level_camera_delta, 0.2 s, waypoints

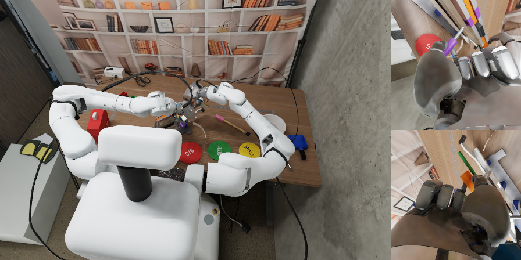R -25 896 867, 9 95 30, 61 19 -77, 17, tips -60 -153 228, -58 -180 229, -31 -148 132, -10 -150 128, 9 -157 121. L -75 888 722, -43 85 31, 76 16 63, 14, tips -55 159 214, -56 184 217, -28 156 122, -8 158 118, 12 163 109. Camera 1106, 0 79 61, 100 0 0

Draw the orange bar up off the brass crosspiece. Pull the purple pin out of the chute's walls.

R500500500500500500483t500500500 L501495498500499500486t500500500i500499500
